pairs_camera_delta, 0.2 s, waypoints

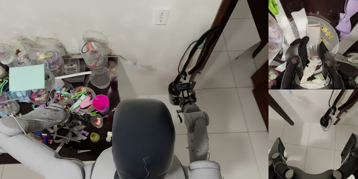R 265 24 1244, -12 -50 86, 99 -15 5, 121. L -347 201 1361, 26 29 92, -19 95 -25, 18. Camera 1345, -2 -41 -91

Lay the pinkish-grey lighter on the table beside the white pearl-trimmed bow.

L: position x=+0 y=+0 z=+0 grip=-18
